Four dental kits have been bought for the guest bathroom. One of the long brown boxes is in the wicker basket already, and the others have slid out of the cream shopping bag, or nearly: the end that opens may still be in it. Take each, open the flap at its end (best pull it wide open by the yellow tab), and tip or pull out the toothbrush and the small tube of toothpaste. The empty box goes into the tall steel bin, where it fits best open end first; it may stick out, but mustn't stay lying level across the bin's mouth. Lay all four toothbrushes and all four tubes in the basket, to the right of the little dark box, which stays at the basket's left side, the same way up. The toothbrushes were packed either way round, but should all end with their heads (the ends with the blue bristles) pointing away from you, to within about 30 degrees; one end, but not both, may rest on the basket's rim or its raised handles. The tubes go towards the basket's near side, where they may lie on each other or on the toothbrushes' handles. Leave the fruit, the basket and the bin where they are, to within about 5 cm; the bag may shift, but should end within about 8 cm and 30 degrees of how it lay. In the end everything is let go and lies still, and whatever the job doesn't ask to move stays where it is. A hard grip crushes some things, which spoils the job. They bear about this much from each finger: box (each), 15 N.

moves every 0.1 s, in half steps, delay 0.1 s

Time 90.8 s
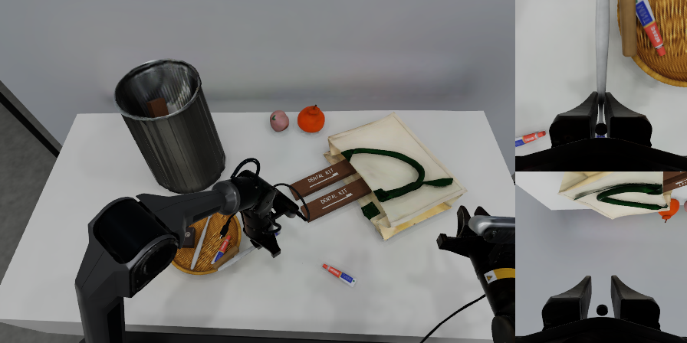C557 R589647319511532594401499512022 L486695324497600493439503579007

L356492577516406495500
L356504579518406495500
L389528566518428495500
L422546552514448495500
L462554532510472498500
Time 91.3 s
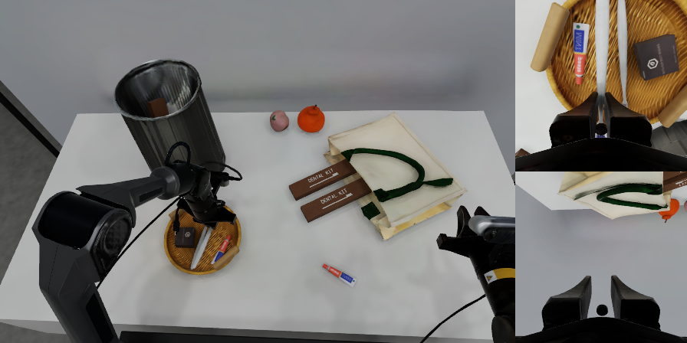C557 R589647319511532594401499512022 L458697337500600501405500530007

L485560519506486500500
L494546510504494500500
L496534510
L498516510
L498506508
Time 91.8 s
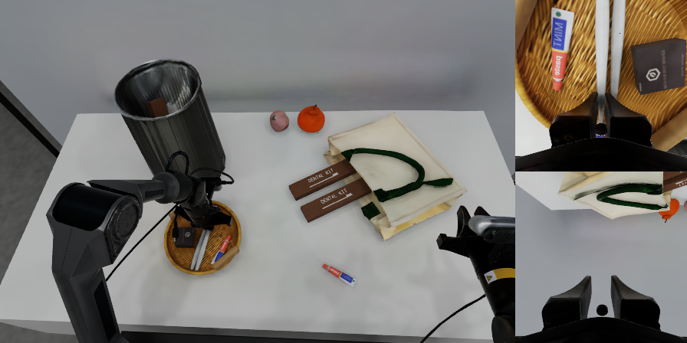C557 R589647319511532594401499512023 L455707339501600504403500523007

L498502508
L496500506
L496500506
L496500506
L498500506
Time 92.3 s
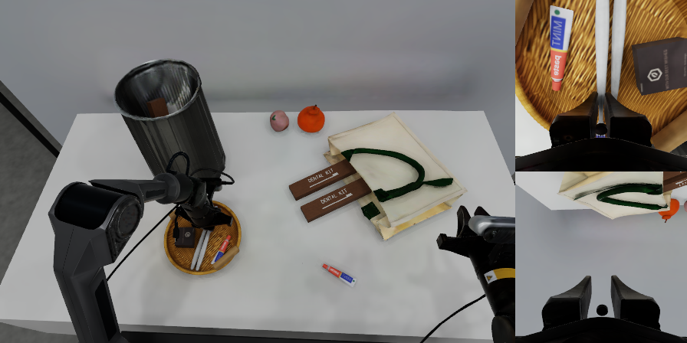C557 R589647319511532594401499512023 L455708339501600504403500523007

L498500506
L500498506
L500498506
L500498504
L502498504
L502498504
L502498504
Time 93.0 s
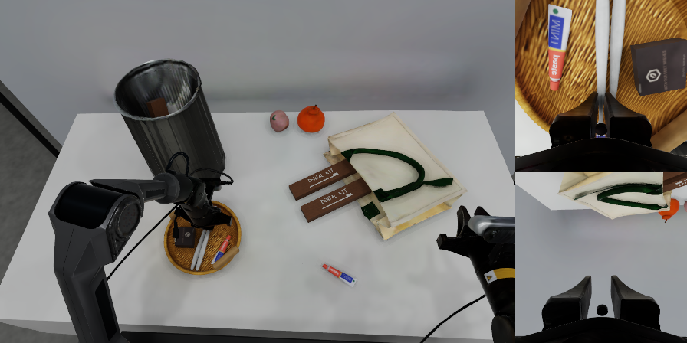C557 R589647319511532594401499512023 L455708340501600504402500522007

hold
hold
hold
hold
L500500498498500500509
L500500498498500500509
